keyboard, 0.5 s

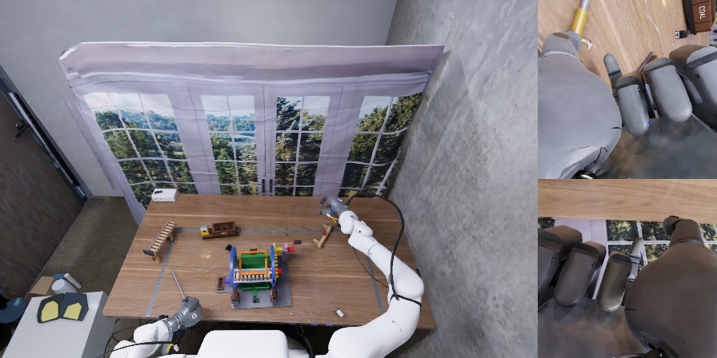R 236 1106 870, -37 91 19, -47 -1 -88, 31, tips -73 -141 227, -71 -180 228, -35 -148 128, -15 -150 123, 1 -156 117. L -362 1258 458, -43 63 65, 83 -1 55, 34, tips -59 149 220, -58 191 221, -27 155 120, -5 155 118, 13 161 109. Camera 1312, -1 71 70, 100 1 0

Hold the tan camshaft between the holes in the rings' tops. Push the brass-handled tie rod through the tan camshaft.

R> d36 f47 s5 i1 e3 j1 z2 L> z2
